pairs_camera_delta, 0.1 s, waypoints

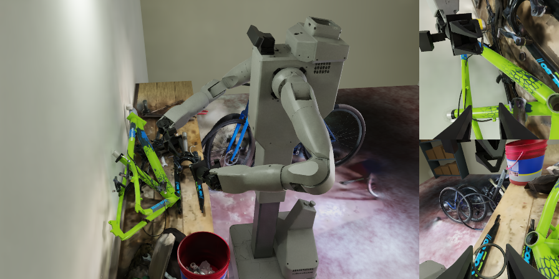R -147 73 1876, 49 67 -56, -87 40 -29, 32. L -82 132 1730, -51 -18 84, 26 90 35, 26. Camera 1332, 0 -83 -56

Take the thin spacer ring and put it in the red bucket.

R: position x=+18 y=+2 z=-28 rotation rx=-3.4 ry=-1.9 rz=-1.9 grip=-12 | L: position x=-7 y=-15 z=+22 rotation rx=+0.3 ry=+0.2 rz=+0.5 grip=+1
